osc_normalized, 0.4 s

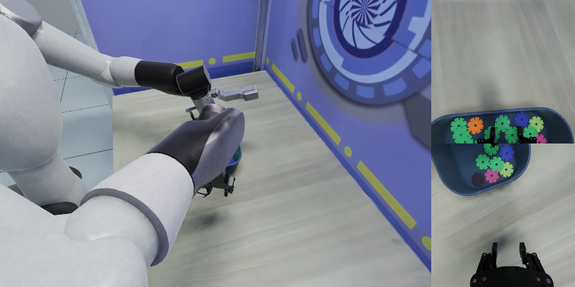R 415 -124 105, 9 16 -98, 88 -48 0, 39. L 497 82 53, 32 -14 -94, -20 -98 8, 40. Camera 319 -512 681, 17 68 -71, 97 -26 -2

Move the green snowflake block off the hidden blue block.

[0.000, 0.000, 0.000, 0.000, 0.000, 0.000, -0.16, 0.045, 0.004, -0.205, 0.012, 0.001, -0.018, -0.13]
